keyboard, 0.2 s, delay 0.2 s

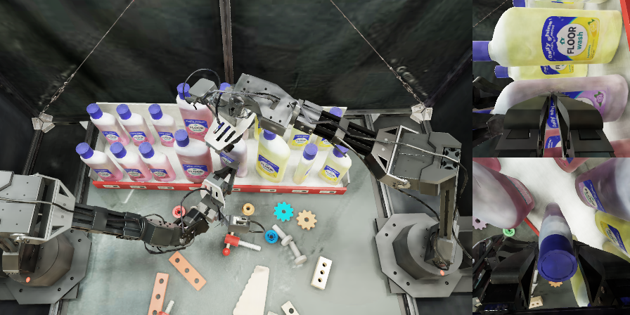R -21 682 378, -13 98 12, 61 -2 79, 43. L -14 734 338, 58 14 80, -8 99 -12, 0. Camera 875, -1 90 44, 100 2 0

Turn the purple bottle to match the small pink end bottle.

R> f1 s2 q7 x43 L> d3 s1
